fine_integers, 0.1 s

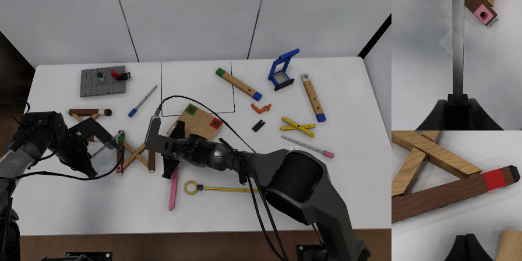R 327 105 48, 36 43 -83, 92 -28 26, 0. L 263 313 123, -2 0 -100, -71 -71 2, 14. Camera 1 4 861, 43 1 -90, -3 -100 -2
32682,10454,4762,-22662,-18148,-8695,0,26252,31252,12334,28901,-12019,-298,1362

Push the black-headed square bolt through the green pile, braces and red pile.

32776,10840,4759,-22589,-18134,-8808,0,26556,31147,12745,28843,-12211,-261,0
